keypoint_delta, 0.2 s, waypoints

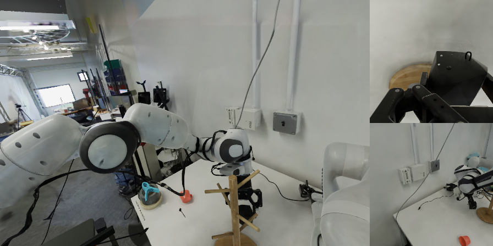R 152 574 438, -8 91 -40, 98 -1 -22, 72. Camera 641, -5 32 94, 99 15 0

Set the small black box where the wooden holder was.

R457492521528500501448501506
